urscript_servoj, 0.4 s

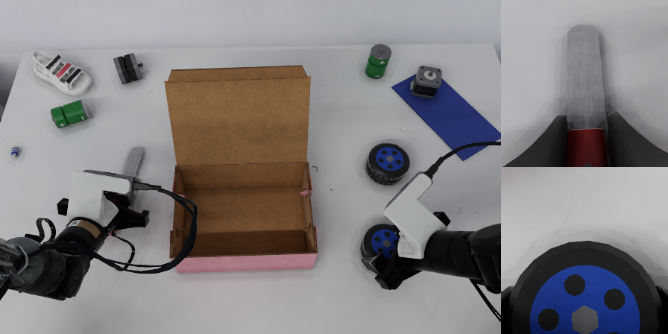R joints 8 87 -23 74 19 -106, 245 -196 20, 36 34 -87, 70 -72 0, 70. L joints -10 105 -19 1 -48 -5, 344 241 15, 81 -13 -57, -16 -99 1, 22. Camera 5 1 706, 49 2 -87, 1 -100 -2
servoj([0.1461, 1.5132, -0.3938, 1.2941, 0.3357, -1.8519]) # right
rq_move(53) # right
servoj([-0.1717, 1.8315, -0.3241, 0.0241, -0.8312, -0.0847]) # left
rq_move(193) # left

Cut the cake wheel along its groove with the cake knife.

servoj([0.1388, 1.4242, -0.4451, 0.9580, 0.3982, -1.5017]) # right
rq_move(172) # right
servoj([-0.1684, 1.7047, -0.3373, 0.0342, -0.6913, -0.0922]) # left
rq_move(255) # left
